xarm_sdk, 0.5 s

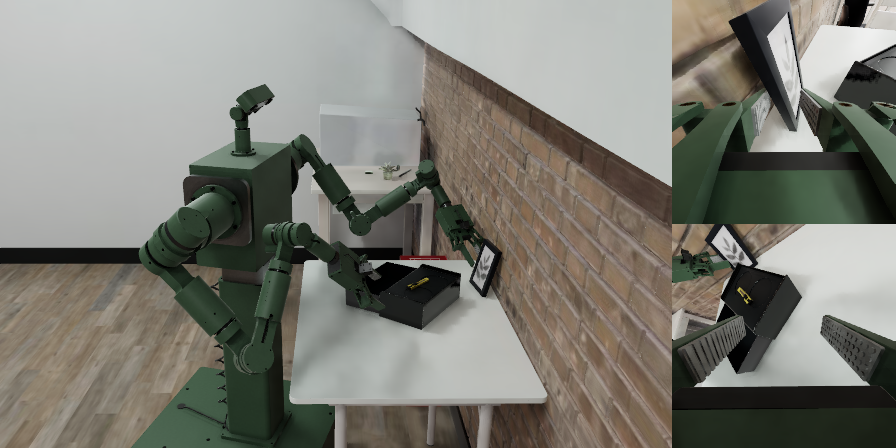R 459 -67 128, 44 60 -67, 29 -80 -52, 85. L 693 347 80, 54 -65 -54, -79 -62 -4, 38. Base. Head 0 50. Camera 760 -1595 893, -25 91 -34, 96 27 0
right.set_servo_cartesian([459.3, -66.6, 128.0, -142.0, -31.7, -2.5])
right.set_gripper_position(850)
left.set_servo_cartesian([693.1, 347.3, 79.5, -175.6, -57.3, -55.7])
left.set_gripper_position(379)
base.move(0.0, 0.0, 0.0)
head.move(0.0, 49.9)

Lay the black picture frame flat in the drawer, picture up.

right.set_servo_cartesian([459.1, -66.5, 128.2, -142.0, -31.7, -2.5])
left.set_servo_cartesian([688.2, 338.0, 106.4, -173.1, -48.0, -64.1])
left.set_gripper_position(402)
head.move(0.0, 49.8)
